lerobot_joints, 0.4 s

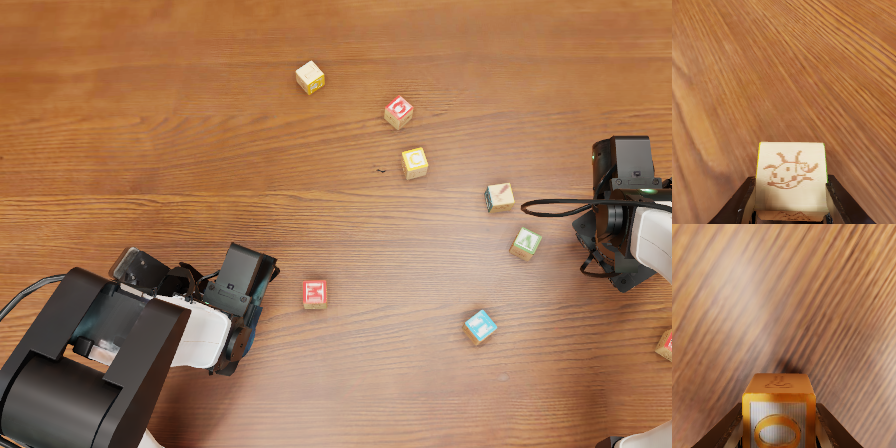R joints -2 96 46 -30 17 57, 295 -311 26, 18 -30 -94, -87 -50 0, 29. L joints -22 100 22 1 -61 -74, 252 304 24, 43 76 -49, 87 -50 -1, 30. Camera 12 33 907, 35 2 -94, -1 -100 -2
{"right_j1.pos": -2.2, "right_j2.pos": 96.3, "right_j3.pos": 46.0, "right_j4.pos": -30.4, "right_j5.pos": 16.6, "right_j6.pos": 56.9, "right_grip.pos": 30, "left_j1.pos": -21.8, "left_j2.pos": 100.1, "left_j3.pos": 22.0, "left_j4.pos": 1.1, "left_j5.pos": -60.5, "left_j6.pos": -74.3, "left_grip.pos": 30}

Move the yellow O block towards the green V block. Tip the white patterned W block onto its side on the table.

{"right_j1.pos": -2.4, "right_j2.pos": 96.6, "right_j3.pos": 46.3, "right_j4.pos": -30.8, "right_j5.pos": 16.2, "right_j6.pos": 56.7, "right_grip.pos": 72, "left_j1.pos": -21.9, "left_j2.pos": 100.1, "left_j3.pos": 21.7, "left_j4.pos": 1.2, "left_j5.pos": -59.8, "left_j6.pos": -74.1, "left_grip.pos": 73}
